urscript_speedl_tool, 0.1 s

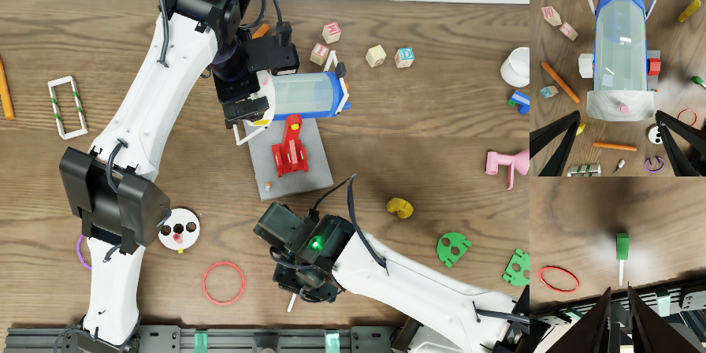R 89 792 65, -8 99 -15, 94 2 -34, 21. L -1 660 374, 30 95 7, 23 0 -97, 100. Camera 856, 3 95 32, 100 -4 0

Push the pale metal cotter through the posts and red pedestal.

speedl(in_tool([-0.029, 0.005, 0.073, -0.12, 0.57, -0.03]), a=5) # right
rq_move(204) # right
speedl(in_tool([0.000, 0.000, 0.000, 0.00, 0.00, 0.00]), a=5) # left
rq_move(0) # left
